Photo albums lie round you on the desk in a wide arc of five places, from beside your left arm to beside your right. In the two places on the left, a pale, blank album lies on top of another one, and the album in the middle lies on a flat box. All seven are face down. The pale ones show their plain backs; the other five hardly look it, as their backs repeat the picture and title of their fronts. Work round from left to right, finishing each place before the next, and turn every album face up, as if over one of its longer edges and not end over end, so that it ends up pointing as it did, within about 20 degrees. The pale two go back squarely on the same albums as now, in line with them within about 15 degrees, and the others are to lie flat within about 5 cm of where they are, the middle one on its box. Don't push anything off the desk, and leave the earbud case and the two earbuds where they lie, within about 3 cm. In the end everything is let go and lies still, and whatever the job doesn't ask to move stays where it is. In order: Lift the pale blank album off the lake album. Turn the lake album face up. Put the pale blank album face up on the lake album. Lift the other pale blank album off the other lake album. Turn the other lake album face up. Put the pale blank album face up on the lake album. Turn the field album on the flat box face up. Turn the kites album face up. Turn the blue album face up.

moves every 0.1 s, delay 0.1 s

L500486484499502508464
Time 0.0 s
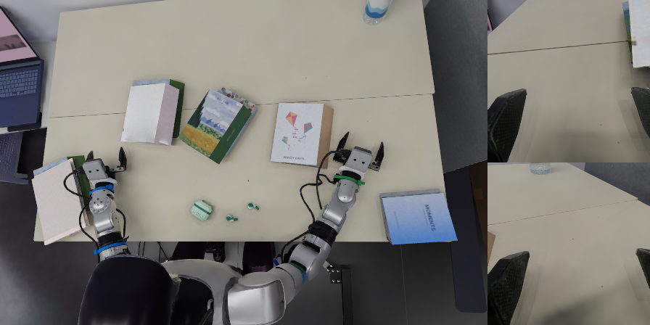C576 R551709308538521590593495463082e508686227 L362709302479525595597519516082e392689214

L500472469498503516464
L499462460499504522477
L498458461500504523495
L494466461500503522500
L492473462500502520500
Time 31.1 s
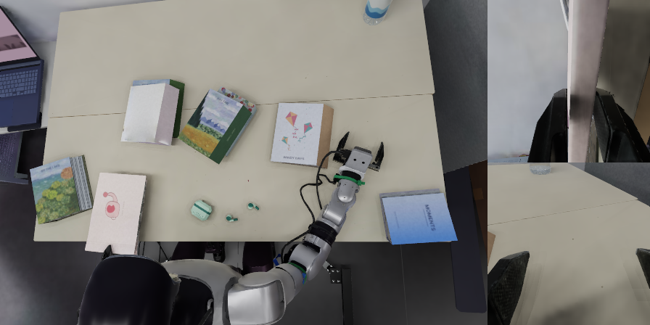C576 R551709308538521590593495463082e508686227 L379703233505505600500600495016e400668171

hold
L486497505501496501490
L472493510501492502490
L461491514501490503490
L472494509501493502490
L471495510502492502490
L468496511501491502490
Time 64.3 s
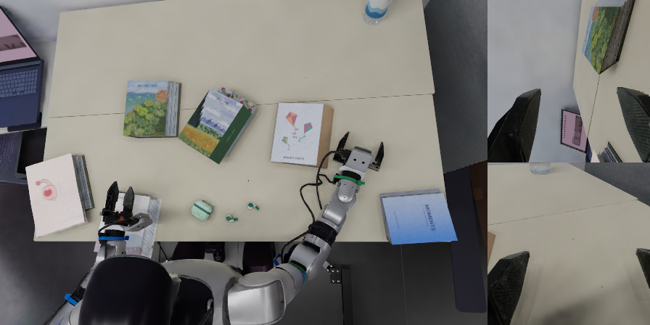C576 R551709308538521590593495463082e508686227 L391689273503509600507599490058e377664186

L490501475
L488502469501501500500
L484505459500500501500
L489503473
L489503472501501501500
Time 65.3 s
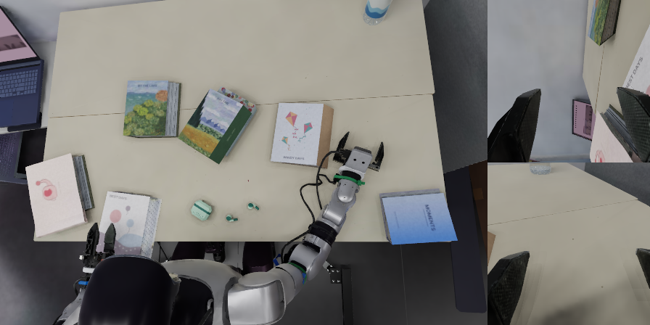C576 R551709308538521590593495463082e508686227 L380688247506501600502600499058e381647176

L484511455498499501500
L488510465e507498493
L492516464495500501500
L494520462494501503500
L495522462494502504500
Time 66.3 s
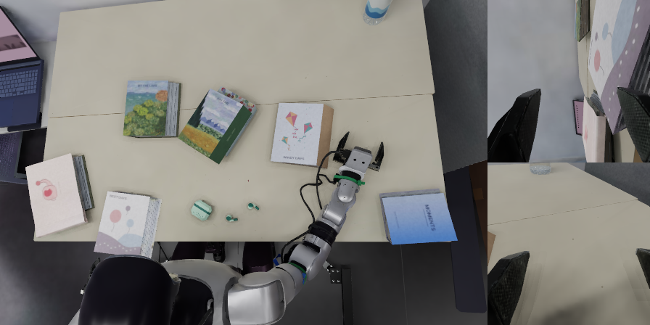C576 R551709308538521590593495463082e508686227 L377700224513504599491600497058e384653174

L500523486491500501500
L499524489491500501500
L500521488491499500500
L501519487492498499500
L500516488493498499500
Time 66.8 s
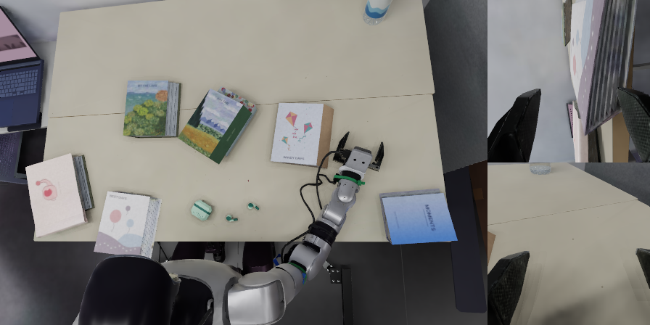C576 R551709308538521590593495463082e508686227 L378707223514509599488599493058e386659174

L500515488493498499500
L500514488493498499500
L501515488493498499500
L500514488493499499500
L500510487494499499500
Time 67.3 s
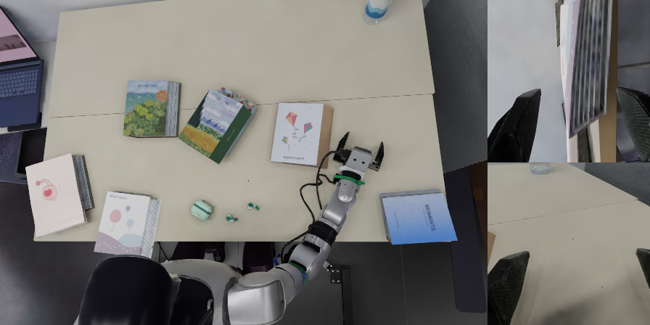C576 R551709308538521590593495463082e508686227 L378712224514511598488599491058e386662175

L500507487494499499500e505499496
L500505488495499499500e505498495
L499505489495498499500
L498504489495498500500
L499503491496498499500
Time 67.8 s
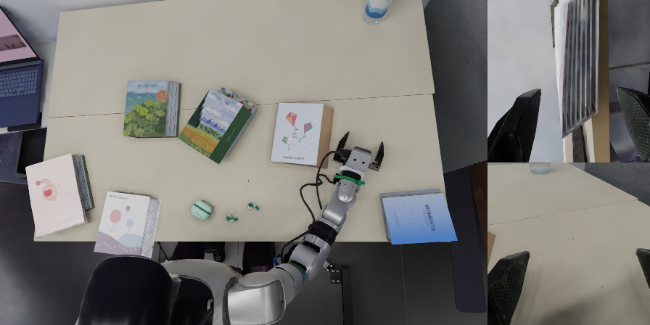C576 R551709308538521590593495463082e508686227 L379713222514513598488599488058e387663175

L500503494497499499500
L500502497
L500501498
hold
hold
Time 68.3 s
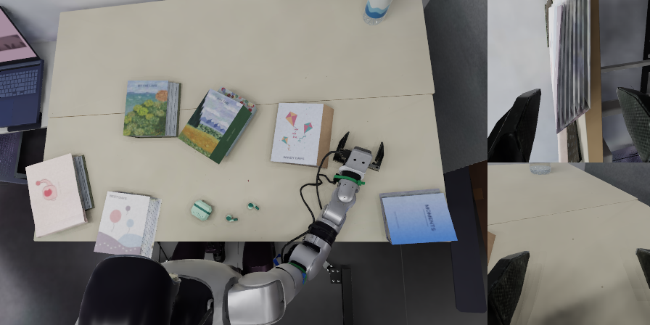C576 R551709308538521590593495463082e508686227 L379714220513517598489598485058e388662174

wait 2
L500502509500499500500
L501503517500497500500
L501501522
L501499524
L501498523
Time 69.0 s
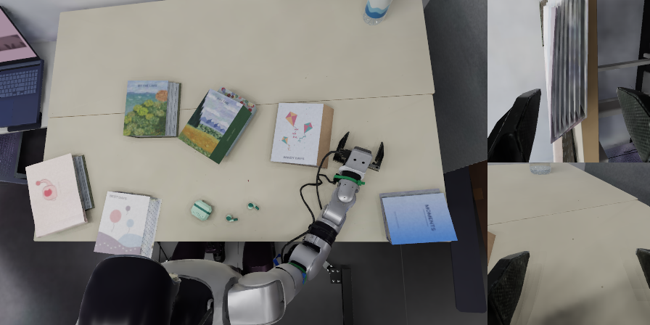C576 R551709308538521590593495463082e508686227 L379716224511519598491598482058e388663174

L501497523
L500497517502500501460
L499497511502500501460
L498497506502500501460
L498501504500500502467
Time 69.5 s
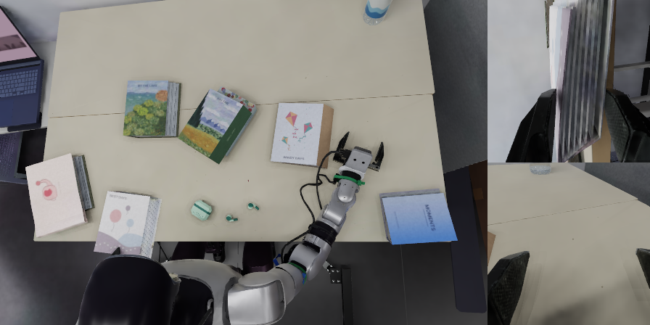C576 R551709308538521590593495463082e508686227 L380714230511516598491598485033e388663175

L498501504500500501467
L498501504500500502467
L496476505507500500490
L494452506513500499490
L495455505513500499490
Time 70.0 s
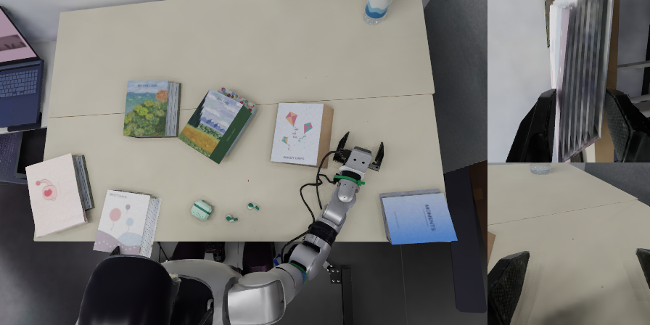C576 R551709308538521590593495463082e508686227 L379712230511516598490598485032e387662174

L499471506511500499469
L501486505508500498470
L500490503506500498470
L500491502505500498490
L500492502505500499490
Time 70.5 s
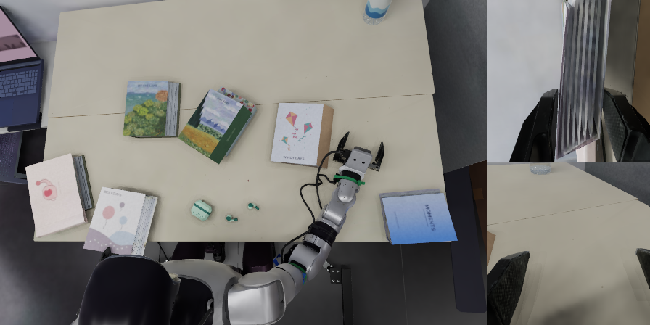C576 R551709308538521590593495463082e508686227 L378705231511509599489599492030e387658173

L500494502504500499490
L500496501
L500498501
hold
hold
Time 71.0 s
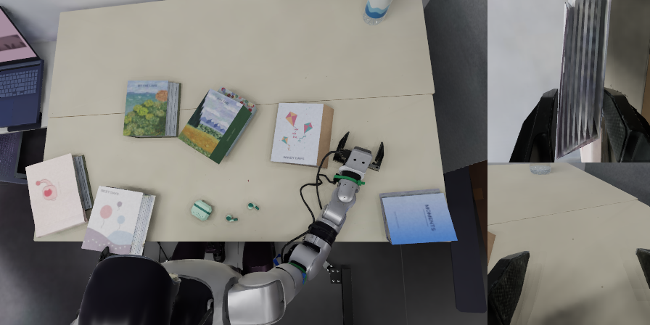C576 R551709308538521590593495463082e508686227 L378703232511505599490599496030e387658173

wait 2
L503497514500498501490
L505494529501497502490
L507491540502496503490
L504493530502497502490
L504493530502497502490
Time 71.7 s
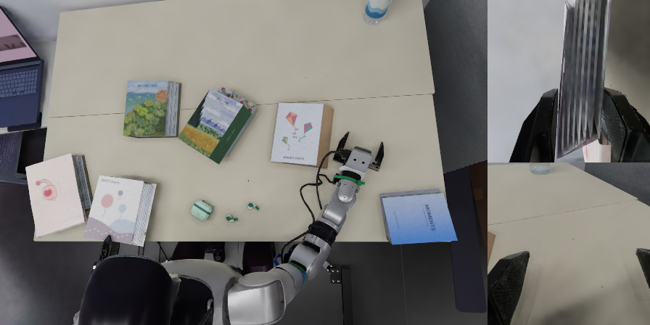C576 R551709308538521590593495463082e508686227 L380701241508504600489599497030e387659173

L505493534502497503490
L507490541503497503490
L505492530502498502490
L505493530502497502490
L506494533502497502490
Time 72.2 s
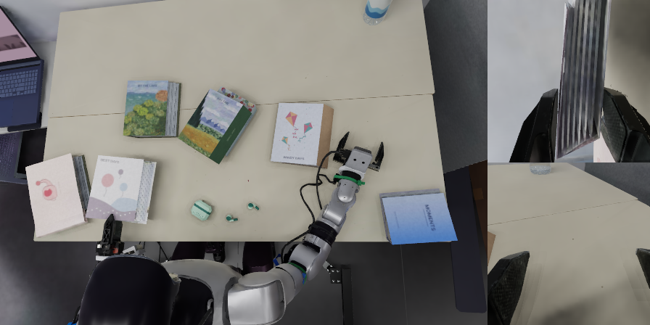C576 R551709308538521590593495463082e508686227 L381699254504502600487599498030e388665176

L508491541503496503490
L508494529501498502490
L508495529501499502490
L510496534501500503490
L512494542502499503490
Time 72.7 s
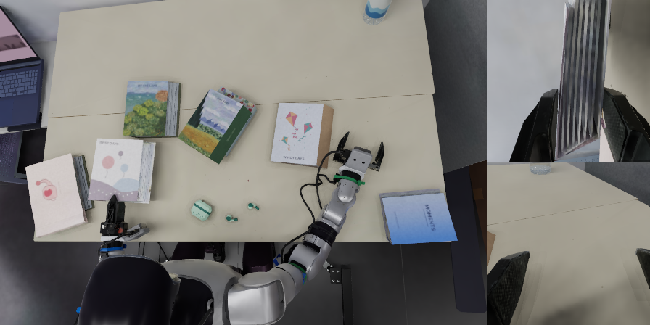C576 R551709308538521590593495463082e508686227 L382698268499501600485599499030e388673181

L509496529
L509498528
L509498533
L512497542
L509498530
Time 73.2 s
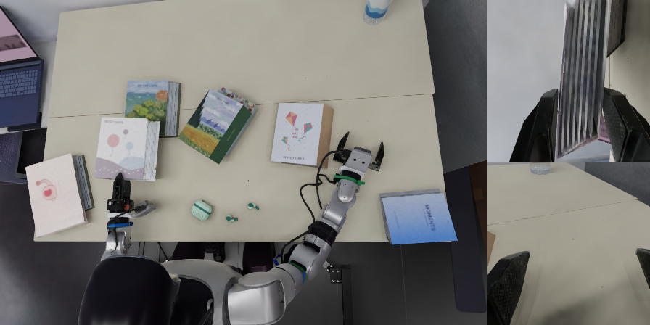C576 R551709308538521590593495463082e508686227 L385697284498500600485599500030e387681192

L509500529
L510498534
L513497542501501502490
L510497530
L510500529
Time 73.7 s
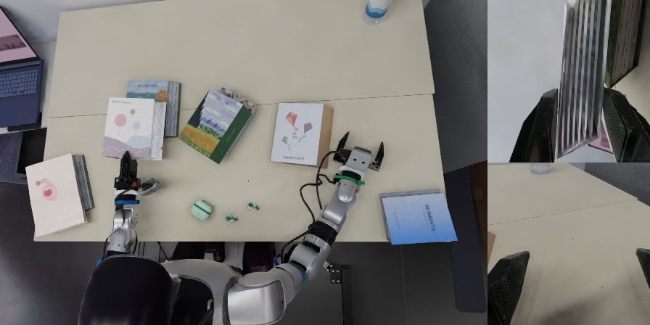C576 R551709308538521590593495463082e508686227 L389698298498501600485599499030e388687205

L510498530
L511496533
L510496527501501502490
L508495519
L507497513502501502490
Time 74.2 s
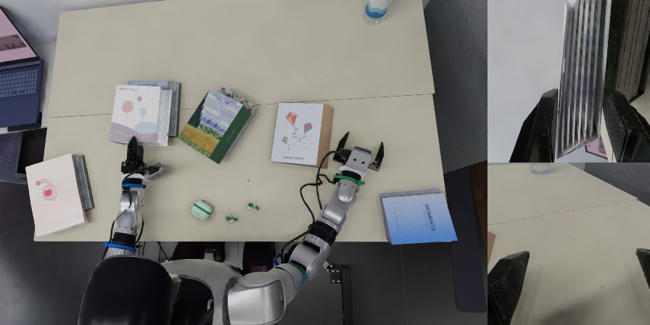C576 R551709308538521590593495463082e508686227 L391701309497503600485599496030e390689215

L506498511503501502490
L507499510503502502490
L508496510504502502490
L508497509503502502490
L508498509502502502490
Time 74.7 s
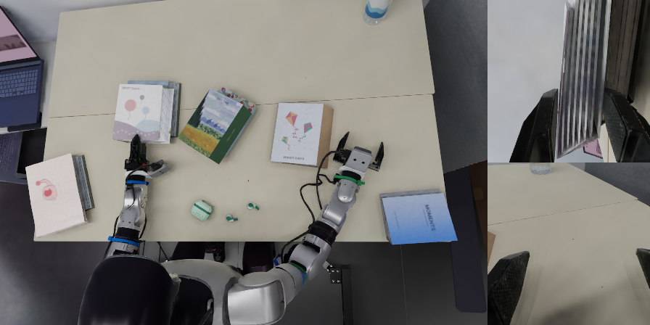C576 R551709308538521590593495463082e508686227 L391704311496503600485599496030e392689219

L508500509502502502490
L508501508501502502490
L508499507500502502522
L507498505500503502522
L507496505500503502519
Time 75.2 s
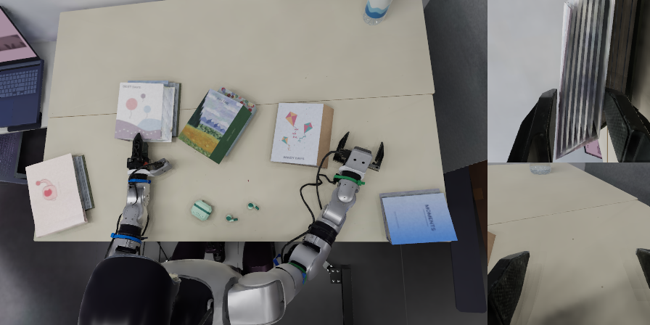C576 R551709308538521590593495463082e508686227 L391706312496502600485599498040e393689221

L507494505501502502500
L507493506
L506493506
L506494504
L504496502
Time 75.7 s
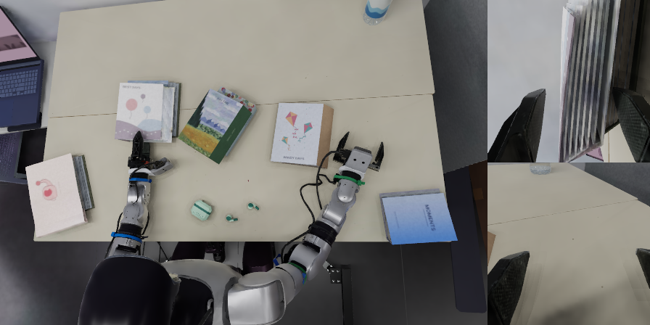C576 R551709308538521590593495463082e508686227 L393706313498502600484599498051e393689221

L502497501
hold
hold
hold
L500501486
L501502471
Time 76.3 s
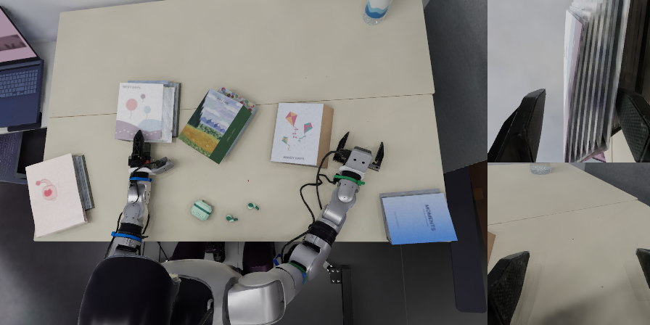C576 R551709308538521590593495463082e508686227 L393705313498502600483599498051e393689221

L501500473
L511495483499506497509
L523494488496512495509
L535496489493517492505
L542496491492519491500
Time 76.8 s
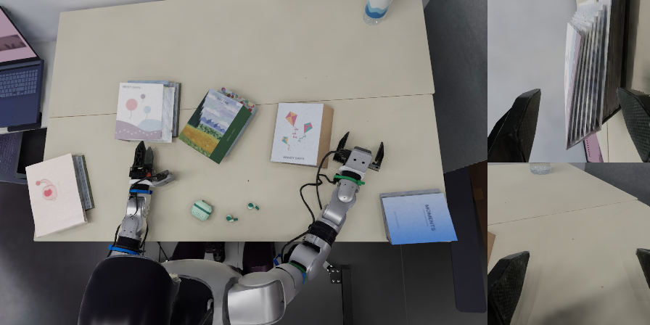C576 R551709308538521590593495463082e508686227 L398704304506504600485599497059e391689213

L530498494494514493500
L530499493493513493500
L534499493493513493500
L533498493494513493500
L534498492494513493500
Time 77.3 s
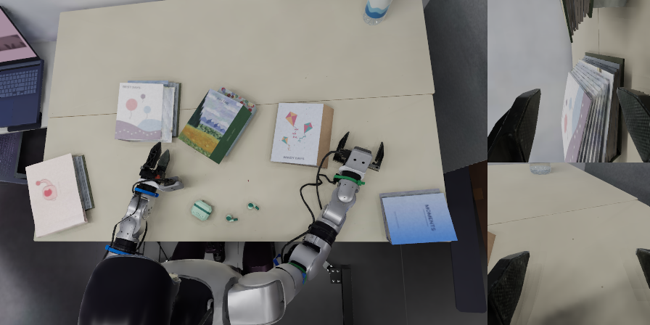C576 R551709308538521590593495463082e508686227 L413702302528511595493599491059e389688212

L534499490494513493500
L533499490494512493500
L529501490495509494500
L524502491496507495500
L520502492497505496500
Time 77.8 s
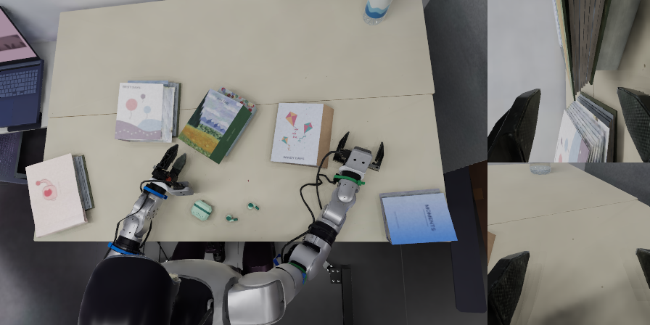C576 R551709308538521590593495463082e508686227 L425702299543514589498599485059e390688214

L516502493498504496500
L514501494498503496500
L511502495499503497500
L510502495499503498500
L510502495499503498500
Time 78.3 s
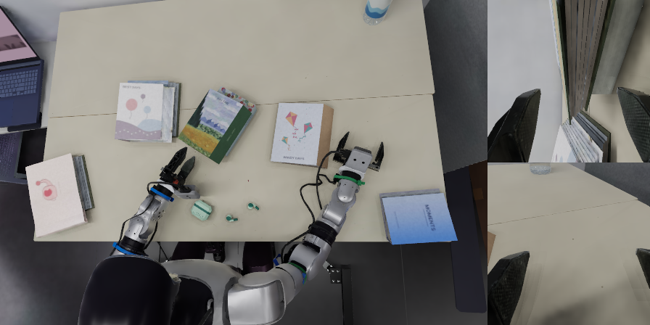C576 R551709308538521590593495463082e508686227 L432702297549514586501599483059e391689214

L509502495498502498500
L508502496498502498500
L505501497
L503502498
L502501498
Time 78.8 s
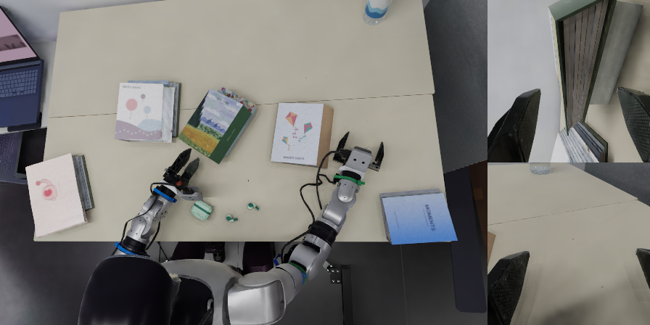C576 R551709308538521590593495463082e508686227 L435702296551514585502598482059e392690214

L502501498
L501501498
L501501498
L501501498
L501501499
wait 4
L504501500
L508501501
L510501507
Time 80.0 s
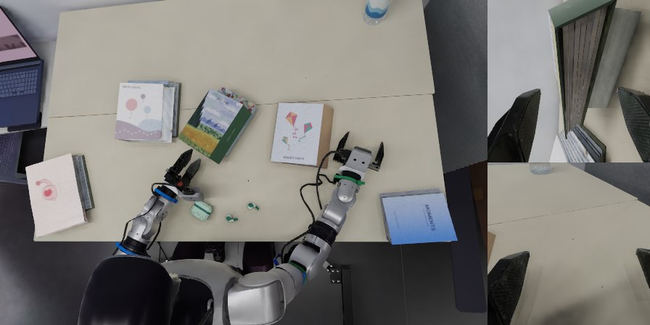C576 R551709308538521590593495463082e508686227 L436703296552514584504598481059e393690214

L510500514
L510501518
L510502519
L505502512500499502460
L501502506500499502460
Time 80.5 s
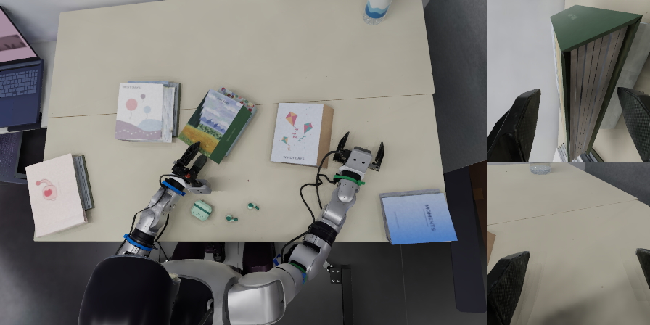C576 R551709308538521590593495463082e508686227 L441702301552514584505598481053e396691219

L499501502501499501460
L499500502501499501464
L499500502501500501464
L499500502501500501464
L500477499504499495490
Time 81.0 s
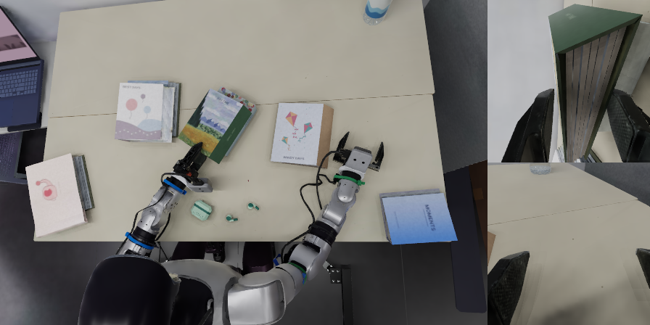C576 R551709308538521590593495463082e508686227 L442703302552514584504598481037e397691220

L502455496506499488490
L502457497506499488490
L500474499504499492467
L500487501503500496467
L500491501502500497467
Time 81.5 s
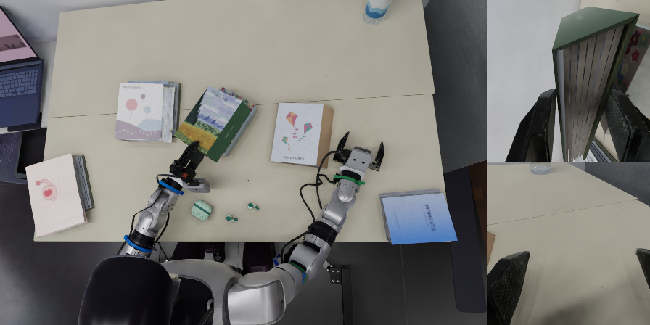C576 R551709308538521590593495463082e508686227 L442694301552507585512598484034e397691218

L500492501502500497490
L500491501503500498490
L500492500503500498490
L501494500
L501497500
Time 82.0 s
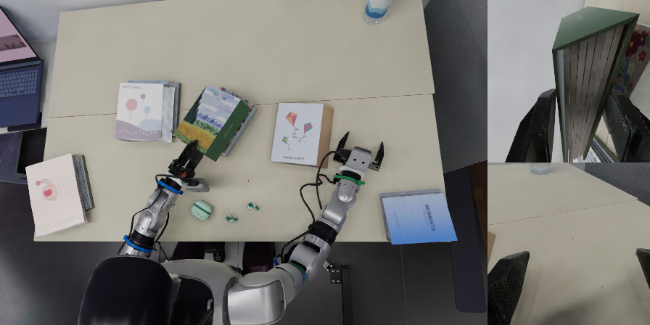C576 R551709308538521590593495463082e508686227 L442692301552505586513598486034e397692218

hold
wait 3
L497495497502501493490
L493489495504502486490
L490486493506502480490
L489487492506502479490
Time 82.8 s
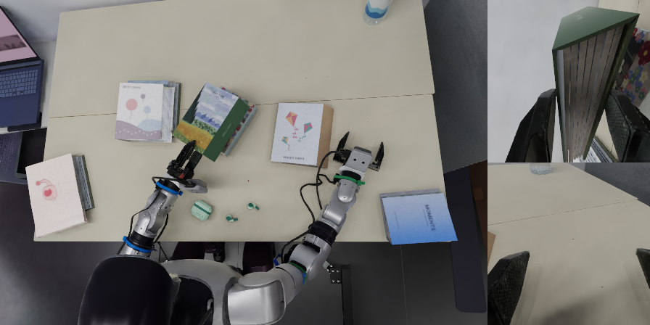C576 R551709308538521590593495463082e508686227 L441688300553495585524597491034e397692217

L489487492506502478490
L489487491506502479490
L492492494492507469490
L496498497478512459490
L498501499469516451490
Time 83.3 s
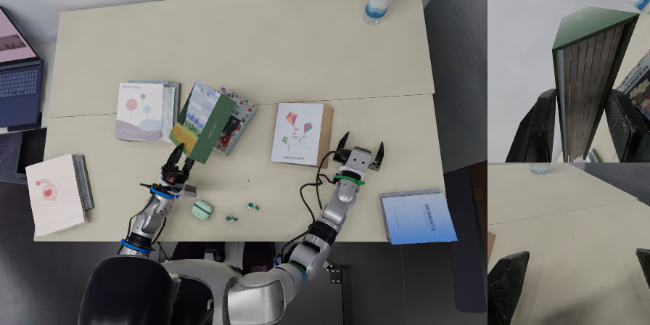C576 R551709308538521590593495463082e508686227 L437683297550474582557581491034e397692216

L499501499468517449490
L500501498468518449490
L501502497468519449490
L502502497467519449490
L504500496468519448490
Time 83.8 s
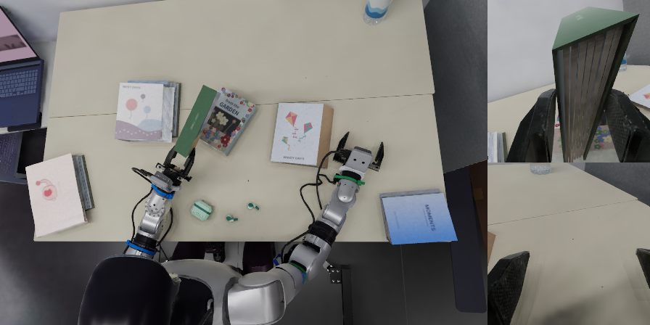C576 R551709308538521590593495463082e508686227 L435683298548474584588508452034e399692215

L505500496469520448490
L505500496469520449490
L503499496469519449490
L503498495470519449490
L505504499475514463490
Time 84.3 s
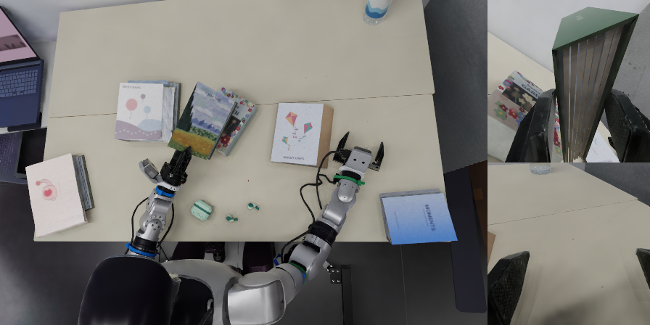C576 R551709308538521590593495463082e508686227 L435684299547476585549427452034e400693214

L505511504479509478490
L506518508481505489490
L505520509482504492490
L505520508483504493490
L505518506486504494490
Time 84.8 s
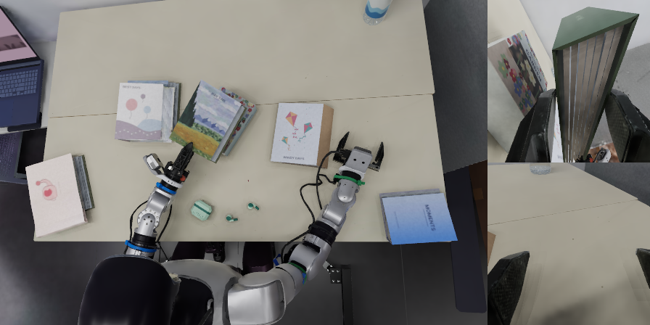C576 R551709308538521590593495463082e508686227 L436691302549491587521405478034e401693216

L504515505489503494490
L503512502492502495490
L503509500494502496490
L503507499495502497490
L503505499496502497490e509502500
